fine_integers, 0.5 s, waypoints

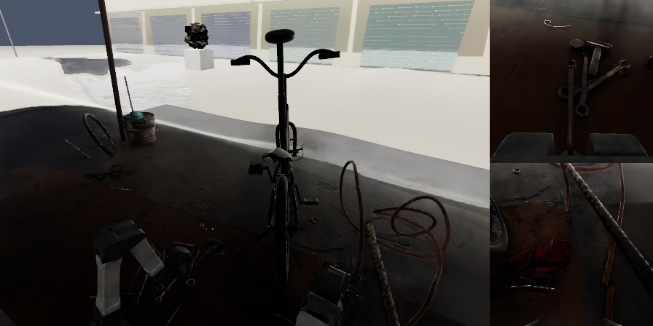R 329 -314 294, 72 -3 -70, -3 -100 1, 73. L 363 303 46, 76 29 -59, 35 -94 -1, 6. Camera -185 -366 1010, 75 49 -45, 55 -84 0
32877,-31436,29373,28713,-433,12134,7328,36348,30269,4636,-26134,-4743,-13345,599

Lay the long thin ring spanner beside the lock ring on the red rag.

32868,-31432,29353,28727,-438,12109,7328,35157,28128,10368,-26484,-3901,-13558,0
